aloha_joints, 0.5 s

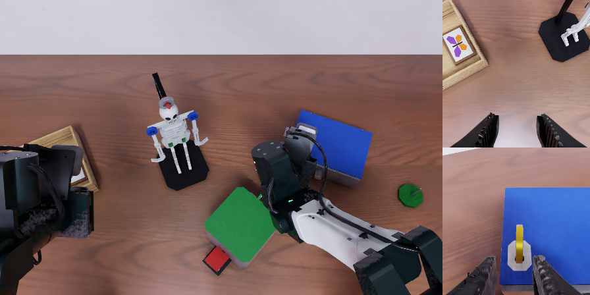R joints 28 102 48 14 42 29, 424 -161 97, 81 -33 -48, -38 -93 0, 28. L joints -2 59 65 -61 3 1, 258 236 253, 57 -4 -82, -6 -100 0, 23. Camera 74 -4 803, 44 1 -90, 0 -100 -1
[-0.040, 1.032, 1.136, -1.072, 0.046, 0.022, 0.24, 0.484, 1.788, 0.832, 0.249, 0.730, 0.509, 0.29]

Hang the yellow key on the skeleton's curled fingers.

[-0.040, 1.032, 1.136, -1.072, 0.046, 0.022, 0.23, 0.482, 1.782, 0.820, 0.261, 0.736, 0.503, 0.29]
